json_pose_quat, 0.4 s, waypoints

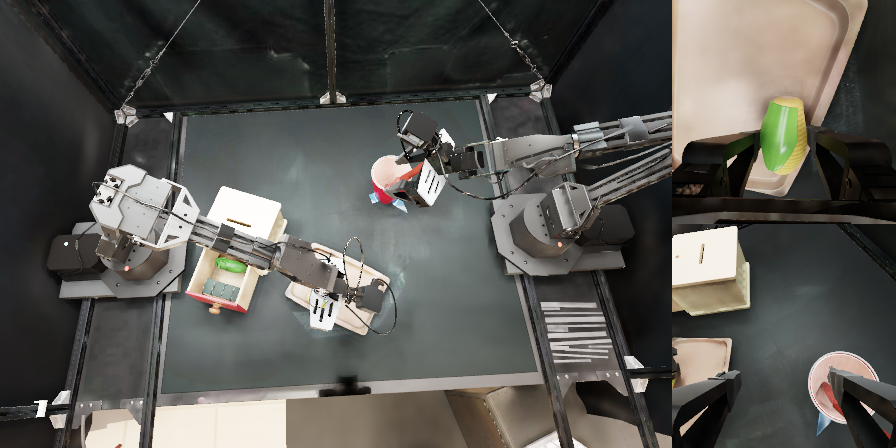R 69 -112 222, 26 66 -70, 89 -44 -8, 67. L -131 47 24, 1 3 -100, -97 23 0, 37. Camera -305 9 926, 37 0 -93, -5 -100 -2
{"right": {"position": [0.069, -0.112, 0.222], "rotation": [0.236, -0.792, -0.472, -0.308], "gripper": 0.067}, "left": {"position": [-0.131, 0.047, 0.024], "rotation": [0.013, -0.622, 0.783, 0.007], "gripper": 0.037}}

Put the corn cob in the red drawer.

{"right": {"rotation": [0.235, -0.792, -0.472, -0.307]}, "left": {"position": [-0.125, 0.083, 0.102], "rotation": [0.014, -0.617, 0.786, 0.007], "gripper": 0.022}}
